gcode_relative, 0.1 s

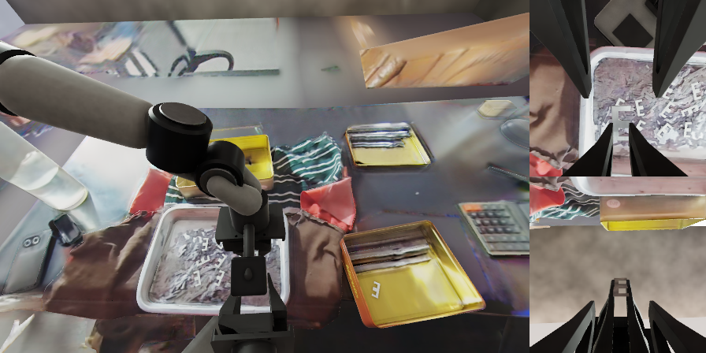R 307 58 210, 65 66 -37, -71 71 1, 43. L 340 90 204, -21 -21 -96, -71 71 0, 12. Base. Camera 280 -4 590, 42 41 -81, 67 -74 -3

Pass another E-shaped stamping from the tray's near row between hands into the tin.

T1 G91 G1 X0.0 Y0.0 Z0.0 A0.0 B0.0 C0.0 S43.9
T2 G91 G1 X-4.5 Y-3.9 Z2.1 A-0.2 B0.2 C-0.3 S9.2
